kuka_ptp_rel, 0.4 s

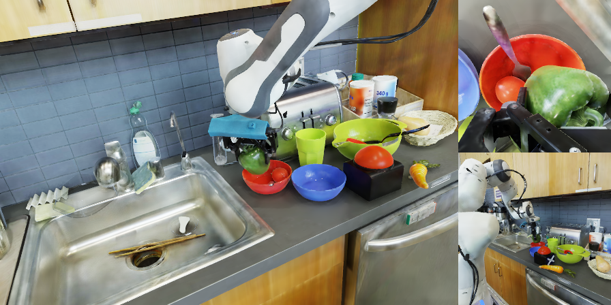R joints 42 33 -21 -103 0 139 72, 638 231 87, 15 -14 -98, 75 66 3, 79. Camera -25 587 481, 83 -36 -43, -45 -89 -12

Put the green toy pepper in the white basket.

PTP_REL {A1 0.74, A2 -9.61, A3 -2.34, A4 -3.16, A5 -3.40, A6 -6.18, A7 0.77}
GRIP(38.8)
